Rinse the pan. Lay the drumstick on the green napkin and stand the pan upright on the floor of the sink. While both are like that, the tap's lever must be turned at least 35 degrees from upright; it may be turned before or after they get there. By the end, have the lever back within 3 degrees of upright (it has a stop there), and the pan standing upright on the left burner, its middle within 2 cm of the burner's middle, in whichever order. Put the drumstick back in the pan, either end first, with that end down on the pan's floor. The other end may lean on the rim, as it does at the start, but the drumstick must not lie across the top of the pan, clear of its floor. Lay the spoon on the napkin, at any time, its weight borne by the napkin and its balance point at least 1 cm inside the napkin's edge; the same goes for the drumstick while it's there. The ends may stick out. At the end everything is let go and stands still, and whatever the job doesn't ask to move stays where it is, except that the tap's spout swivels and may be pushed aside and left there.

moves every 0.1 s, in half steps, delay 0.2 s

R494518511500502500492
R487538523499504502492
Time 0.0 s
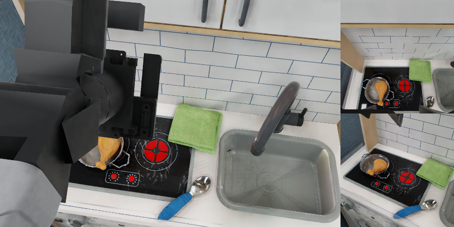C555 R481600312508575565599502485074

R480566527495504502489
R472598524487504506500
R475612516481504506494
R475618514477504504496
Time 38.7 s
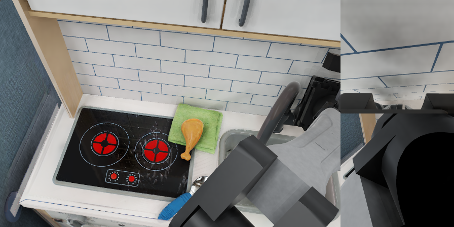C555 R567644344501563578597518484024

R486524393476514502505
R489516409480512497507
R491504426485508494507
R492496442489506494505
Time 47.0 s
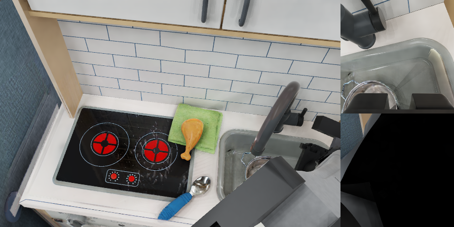C555 R560663310494587550592524468005

R526374441517494489496
R521382431518494485496
R514400445518494485496
R486422458518498487496
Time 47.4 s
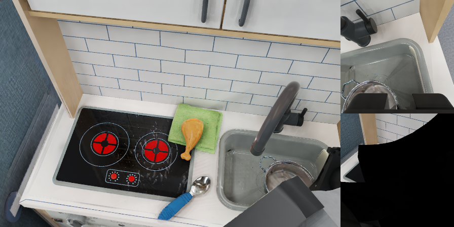C555 R566652302495586550592524468005

R459440472517502489496
R433452490516502491496
R500500500500500500496
R500500500500500500496
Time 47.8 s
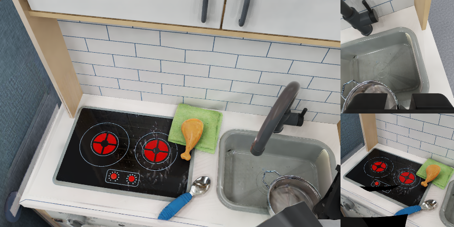C555 R563650293493587549591526467005

R532484505502502494495
R517494495
R508498495
R510496495
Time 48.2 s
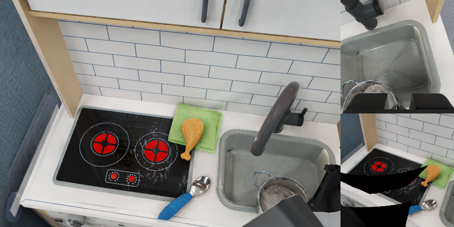C555 R560651293491588547591527468005

R511494498505502498495
R511494498505502498495
R511494500505502498495
R510494502505502498495
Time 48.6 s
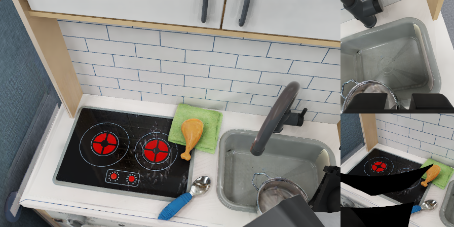C555 R559651292490588547590528467005

R506494507
R504494508
R504494508
R504494508
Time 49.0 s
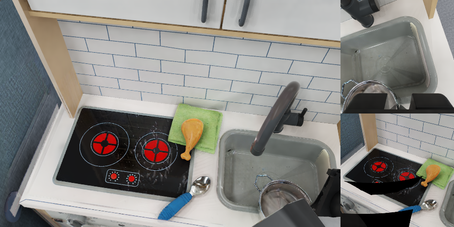C555 R560651291491588547590528466005

R504496506
R504496506
R505496504
R501498503
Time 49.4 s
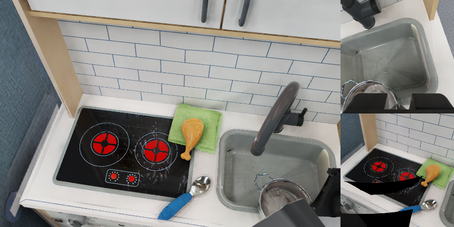C555 R560651292490587548590528467005

hold
hold
hold
hold
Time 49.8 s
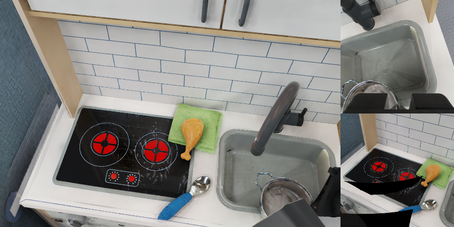C555 R561651293491587549590527467005

hold
R496488499501500498495
R496478500501500496495
R496464500505500493495
R496448500505500491495
R497432501507500488495
R499422504509500486495
R497416503509500486495
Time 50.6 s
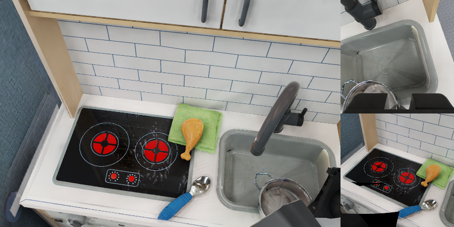C555 R560650292492587549591527467005

R496410500510500485495
R494434498508500490495
R491462497
R488484493
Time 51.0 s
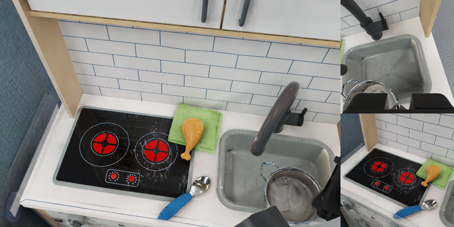C555 R562639294499585553593521469005

R488494493
R490494492
R492492493
R491492495
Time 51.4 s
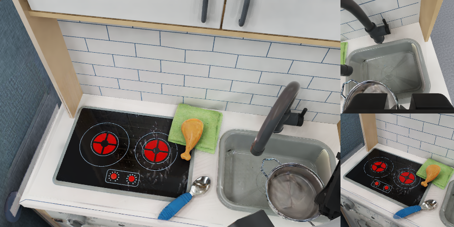C555 R561637294500584554593520469005

R493490495
R495490496
R495492496
R495498496
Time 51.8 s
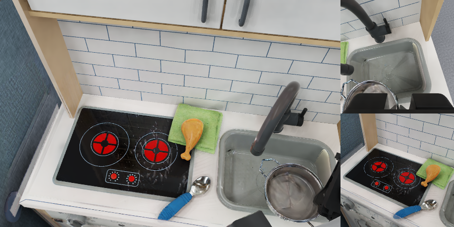C555 R561637294500584555593520470005

R495502496
R497504497
R496504499
hold
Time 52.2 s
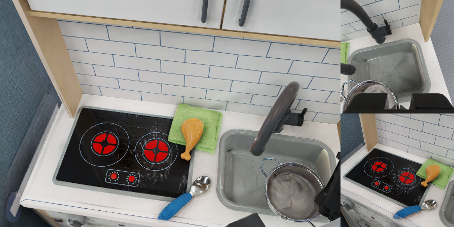C555 R561636293500584555593520469005

hold
hold
R484498503501502498495
R470496506
R445490510503502497495
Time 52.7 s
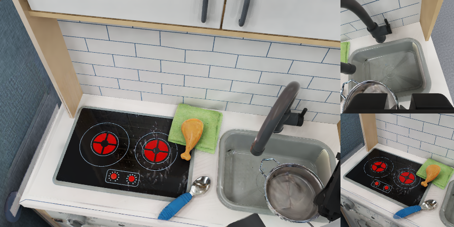C555 R560636293499584554593521469005

R441482515505502491495
R460480521507502488495
R462482528507502486495
R463488531506504483495
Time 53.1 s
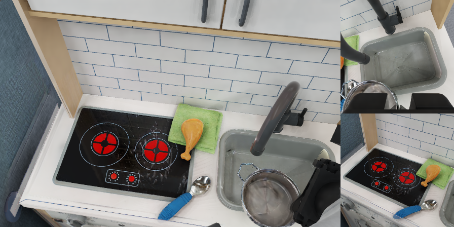C555 R548636291495584553591526467005

R467494526505504487495
R460494528503504486495
R461492530506504485495
R467496526503506486495
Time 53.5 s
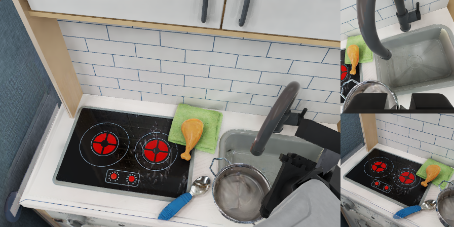C555 R537635293495584555591526468005

R460494532505506487495
R459496536505506487495
R467498532505506487495
R462498539505508487495
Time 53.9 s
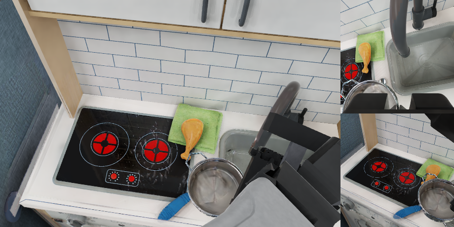C555 R526635295496583555591526468005

R464500546507510486495
R463502548507510486495
R457502552509510488495
R458502555509510488495
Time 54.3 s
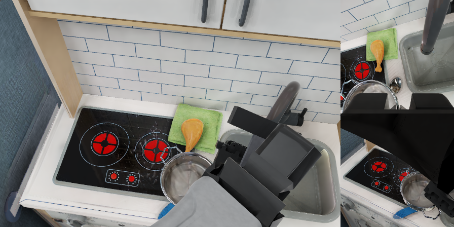C555 R514636298496583555591525468005

R458502557509510488495
R453502557509510488495
R452502559510512489495
R452502559510512489495
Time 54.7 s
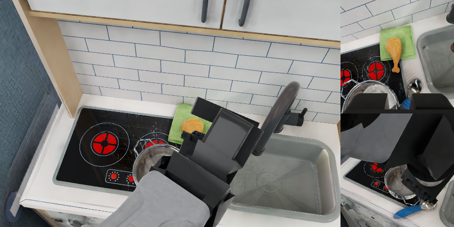C555 R503638304496584555591525468005

R453502564512512490495
R455502571512510490495
R456502573512510492495
R456510578512510492495
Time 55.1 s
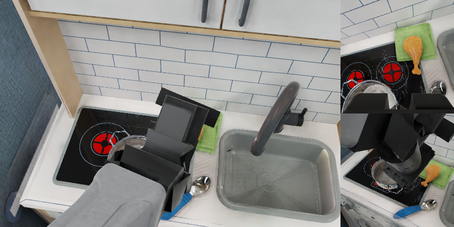C555 R491640310497583555592524468005

R457520580509508493495
R461522582508508495495
R465518587511508493495
R472508592515506493495
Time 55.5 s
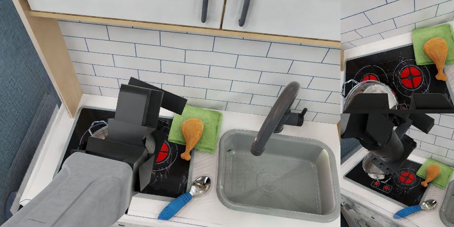C555 R480642316497583555592524469005

R478504594518506492495
R490498579517506494495
R495504564513504494495
R500510553508502495495
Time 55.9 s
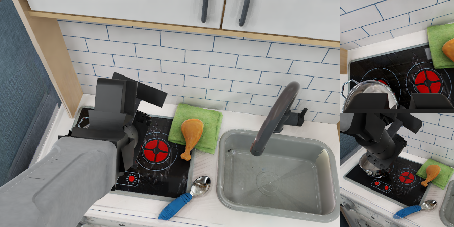C555 R473647322497584555592524469005

R497516548507500494495
R496516545507500494495
R499512544507500494495
R503510544507502494495
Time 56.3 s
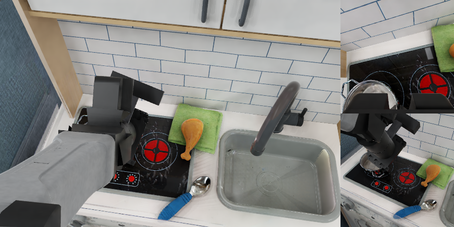C555 R472649324497584554592523469005

R505510544507502494495
R505514544507502494495
R504514542507502494495
R504508542507502494495
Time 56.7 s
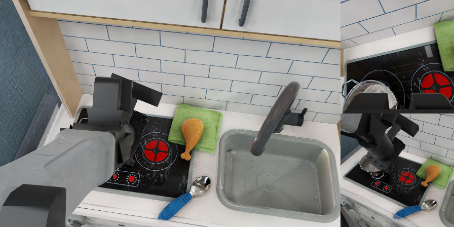C555 R471652324496585552592523469005

R504502542509502493495
R504500542509502493495
R504500540509502493495
R504500540508502495495
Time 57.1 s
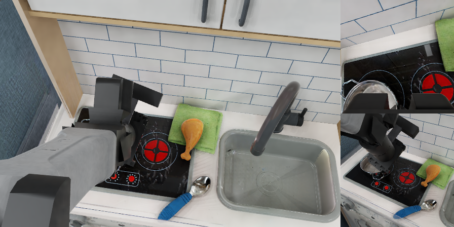C555 R471653325497586551592522468005

R504500540508502495495
R505500534508500495495
R504500518506500496495
R504502508
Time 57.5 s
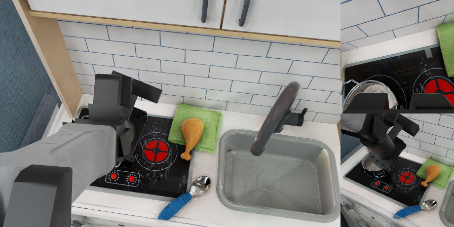C555 R471653328498585553592522468005

R504502501
R503504499
R501504498
R501504496
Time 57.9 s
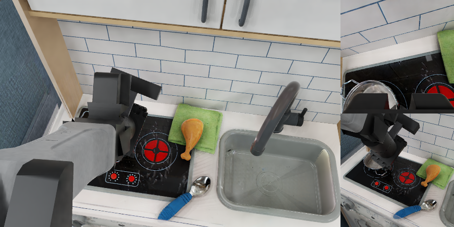C555 R472653330499584555592522469005

R501504496
R500504496
R501504496
R500504496
R500504496
R501502496
R500502496498500499519
R500502496498500499519
R500502496498500499518
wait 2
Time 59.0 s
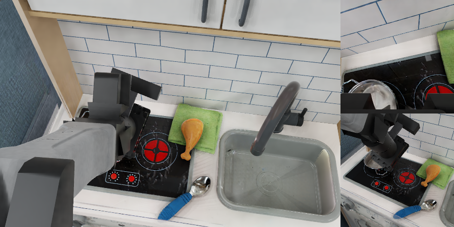C555 R472653330499584555592521468025

hold
R509484486498500493500
R521468478498500489500
R544450478502500482500
R565428481510498478500
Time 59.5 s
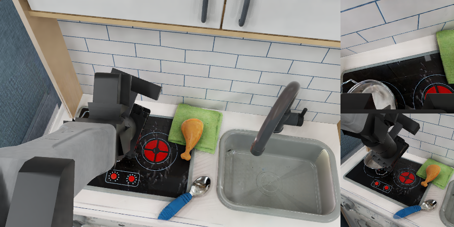C555 R473653330501584554593520468025

R581432487515496478506
R598450487515498478506
R596472482510498480505
R585486483508498484500
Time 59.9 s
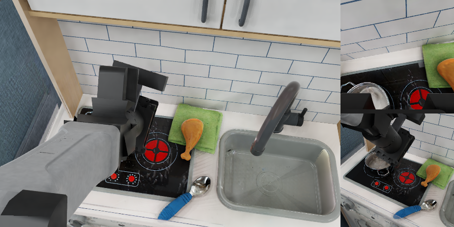C555 R481646330508581558595512470028

R572484490510496485500
R561480497513496488500
R549478501514494490500
R538482501513494494500
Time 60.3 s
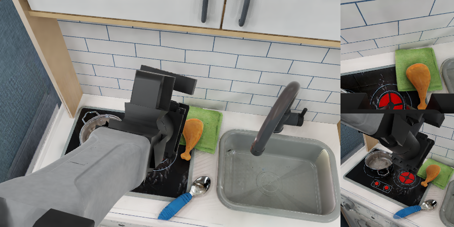C555 R496646327516580558595504468031

R530484500510494495500
R519486501510494497500
R513490499509496499500
R512492496508500501500
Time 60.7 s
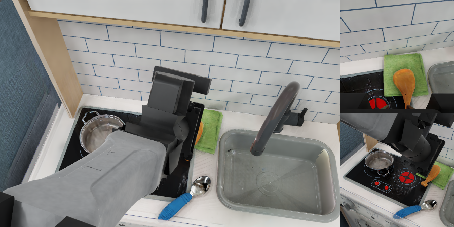C555 R503645327520578560595500468031

R513494494506502502500
R514496490506502502500
R515496488506502502500
R512496492
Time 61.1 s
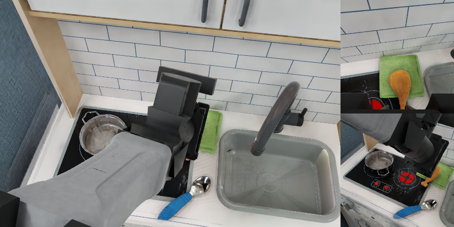C555 R506644326521577560595500468031

R505496493
R500496496506498502500
R497496497506498502500
R497496497506498502500
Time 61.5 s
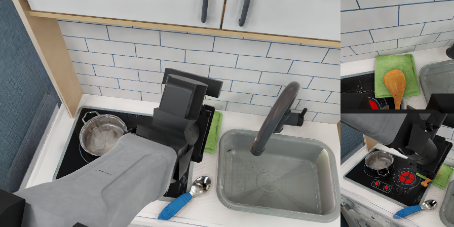C555 R508644325522577560594500466031

R497496497506498502500
R499494497
R501488503
R502484505
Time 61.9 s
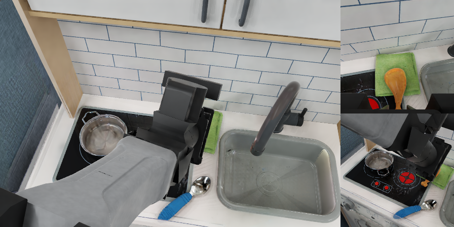C555 R507646325521578560594500467031

R500484504
R501490503
hold
R501504498
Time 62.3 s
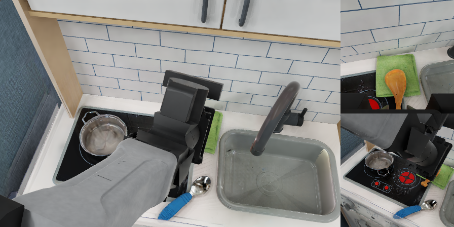C555 R507644325520576562594501467031

R500506496
R499506497
R502522501492504504500
R503536503490506505500
R505542504489506507500
R505548508487506506500
R506540513490506505500
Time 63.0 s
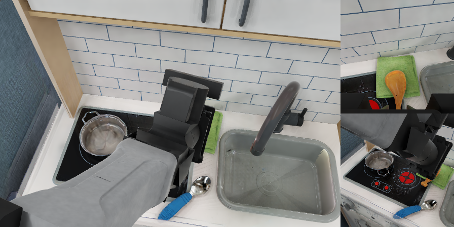C555 R507645325520576561594501467031

R509530516492506504500
R509524521495504502500
R508522520495504502500
R508524520495504502500
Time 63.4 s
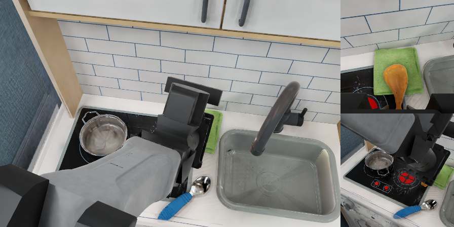C555 R507650325519580557594502467031

R508524518495504502500
R508520518495504502500
R506514517497504501500
R507510515
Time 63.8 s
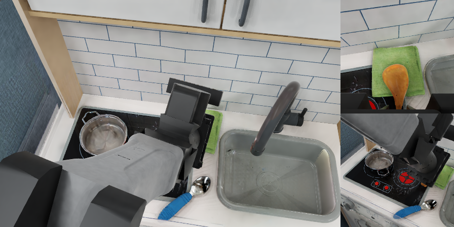C555 R507653325518581556594502467031

R505508515
R505508515
R505508515
R504506512
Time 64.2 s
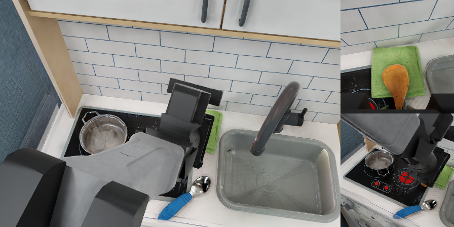C555 R507653326518581555594502467031

R504504506
hold
hold
R500502500497502501495
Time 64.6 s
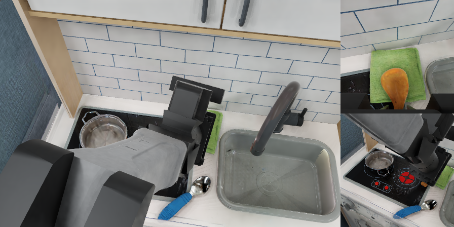C555 R508654327518581555594502466031

R500502500497502501495
R499502497497500501490
R498504493497500501490
R496504492497500501490
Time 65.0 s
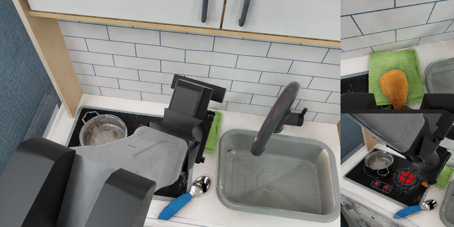C555 R509654328519581555593502464023

R496504492497500501491
R496504492497500501491
R496504492497500501495
R496504492497500501492
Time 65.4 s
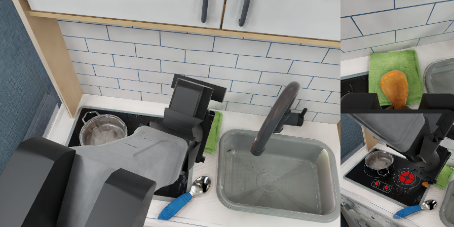C555 R509654328519581555593502464017

R496504492497500501495
R496504492497500501495
R496504492497500501505
R496504492
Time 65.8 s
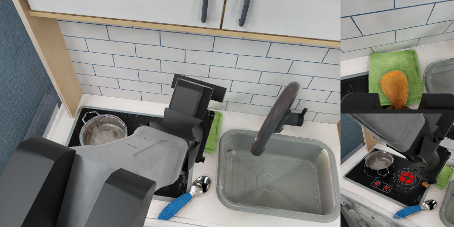C555 R509654328519581555593502464016

R496504492
R496504492
R498504495
R498504493
R498504493
R498504495
R496504494
R498504495
R498504495
R498504495
R498504495
R498504495
R498502495
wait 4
R501486498503500499500
R501470498506500496500
R495452496508498495500
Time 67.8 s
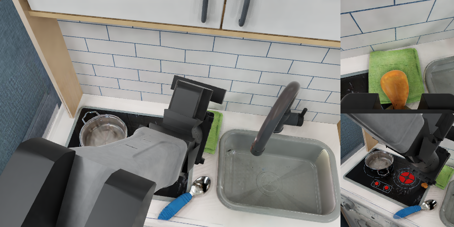C555 R508654327519582555593502464016

R492434499513498494500
R471426502509496493500
R452420508505492493500
R460434517507492494500
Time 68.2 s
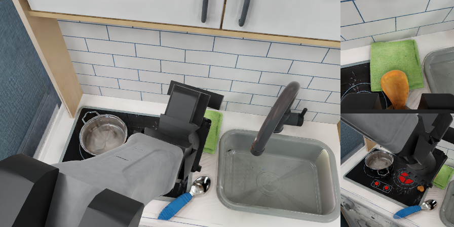C555 R506652322518584552593502464016

R451446518502490494500
R447448523501490496500
R447442527502490494500
R436434540504484495500
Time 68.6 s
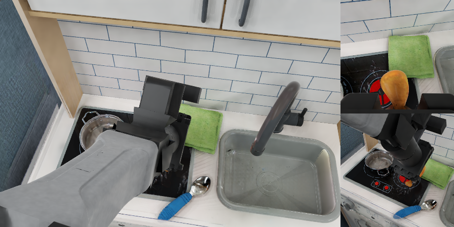C555 R497648318515587547595500470016

R433428550506482496500
R440432552508484496500
R434444550505482498500
R437456549504484500500
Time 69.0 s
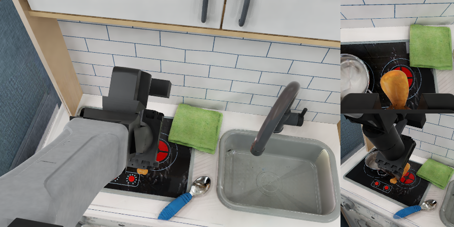C555 R485645316511591539598497480016

R440464548503484499500
R461472547506490500500
R471486549506492500500
R475492550509494499500
